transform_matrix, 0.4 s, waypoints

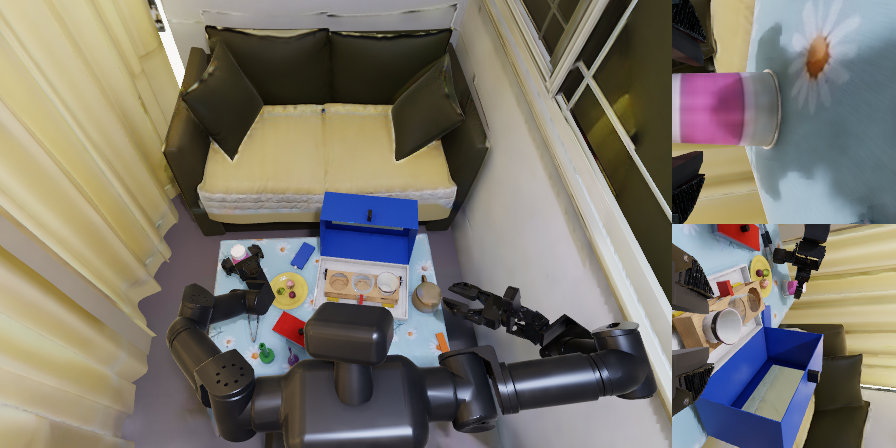R 331 -328 248, 56 75 -34, 80 -60 0, 31. L 612 370 58, 75 44 -50, -50 87 0, 75. Camera -143 45 1392, 54 -3 -84, -5 -100 1
right matrix: 0.200 0.801 0.565 0.331 0.270 -0.599 0.754 -0.328 0.942 0.002 -0.336 0.248; gripper: 0.031
left matrix: -0.431 -0.501 0.750 0.612 -0.248 0.865 0.436 0.370 -0.868 0.002 -0.497 0.058; gripper: 0.075

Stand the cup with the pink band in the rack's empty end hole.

right matrix: 0.199 0.801 0.565 0.331 0.270 -0.599 0.754 -0.328 0.942 0.003 -0.336 0.247; gripper: 0.032
left matrix: -0.437 -0.502 0.746 0.612 -0.247 0.865 0.437 0.370 -0.865 0.006 -0.502 0.057; gripper: 0.056
